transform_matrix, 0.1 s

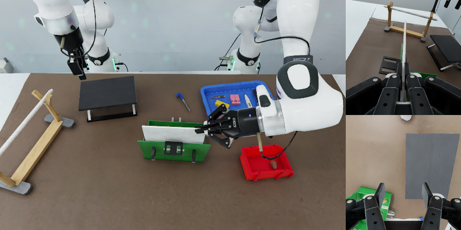R 437 -322 299, 2 2 -100, -99 -17 -3, 60. L 674 62 291, -9 -91 -41, -99 3 15, 6. Camera 1034 -25 847, -60 1 -80, 1 100 1
right matrix: 0.166 -0.986 0.024 0.437 -0.986 -0.165 0.020 -0.322 -0.016 -0.027 -1.000 0.299; gripper: 0.060
left matrix: 0.127 -0.988 -0.093 0.674 -0.416 0.032 -0.909 0.062 0.901 0.154 -0.407 0.291; gripper: 0.006

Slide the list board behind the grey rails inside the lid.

left matrix: 0.135 -0.986 -0.094 0.678 -0.416 0.030 -0.909 0.061 0.899 0.162 -0.406 0.279; gripper: 0.000
